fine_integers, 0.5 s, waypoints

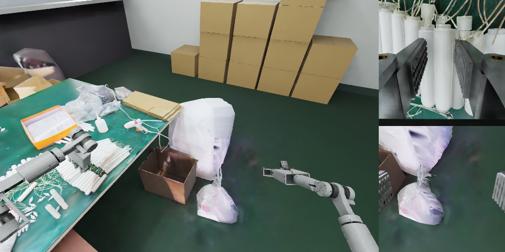R 611 -412 26, 75 4 -67, 3 -100 -2, 81. L 611 532 38, 21 40 -89, -38 -81 -45, 25. Base. Camera 57 1 755, 77 0 -63, 0 -100 0
61086,-41166,2558,-28371,-269,-12693,8060,61132,53219,3837,-26172,5985,-1637,2548,0,0,0

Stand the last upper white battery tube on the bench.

61079,-41183,2576,-28388,-249,-12689,8060,61132,53246,3760,-26156,6015,-1629,307,0,0,0
